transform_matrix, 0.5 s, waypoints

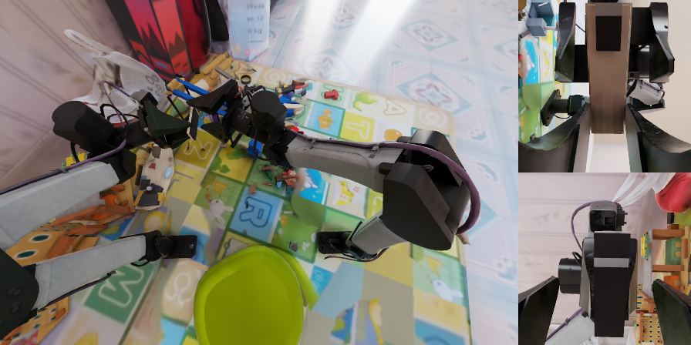R 343 150 256, 50 87 0, 0 0 -100, 87. L 305 181 250, 42 -91 0, 0 0 100, 30. Camera 62 7 571, 34 -3 -94, -2 -100 2
right matrix: 0.869 0.002 0.495 0.343 -0.495 0.001 0.869 0.150 0.001 -1.000 0.002 0.256; gripper: 0.087
left matrix: 0.906 -0.001 0.424 0.305 0.424 -0.004 -0.906 0.181 0.003 1.000 -0.004 0.250; gripper: 0.030

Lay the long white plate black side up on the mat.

right matrix: 0.864 -0.022 0.503 0.347 -0.503 -0.013 0.864 0.158 -0.012 -1.000 -0.022 0.250
left matrix: 0.906 -0.002 0.424 0.305 0.424 -0.004 -0.906 0.181 0.003 1.000 -0.003 0.250; gripper: 0.000
